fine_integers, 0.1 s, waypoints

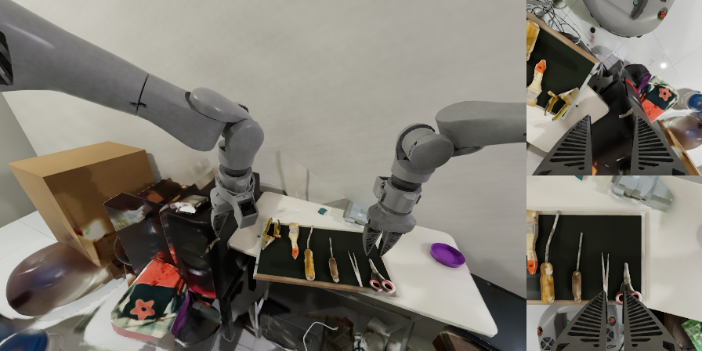R 467 -296 129, 8 -2 -100, -13 -99 1, 27. L 506 116 182, 28 15 -95, -45 89 1, 72. Base. Camera 43 27 616, 87 -1 -49, -1 -100 1
46743,-29645,12870,31189,-2059,1347,2738,50639,11635,18226,-6521,27502,1139,7227,0,0,0

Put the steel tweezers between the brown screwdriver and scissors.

44273,-30585,16704,31253,-1968,1596,2924,50626,11634,18291,-6460,27510,1136,7470,-3,6,-6
